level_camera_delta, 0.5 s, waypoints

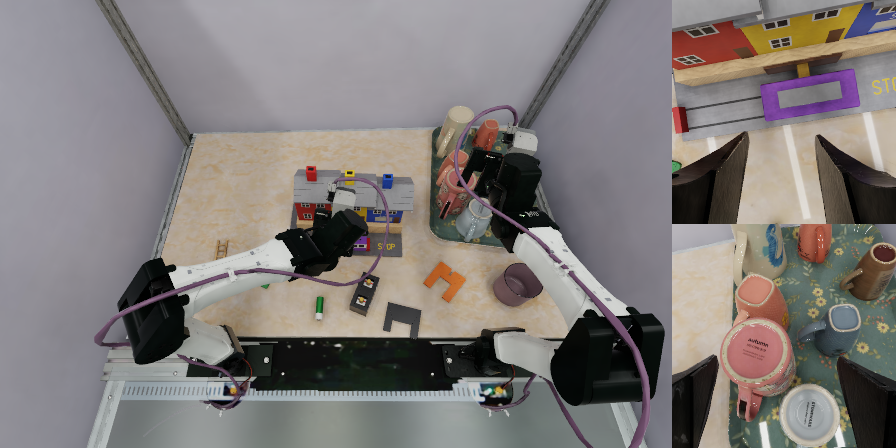R 342 649 509, 19 33 92, 97 8 -23, 89. L -25 728 384, 13 63 76, 98 6 -21, 48. Camera 863, -3 87 50, 100 3 0

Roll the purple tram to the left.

R500500500 L625521512512506484501
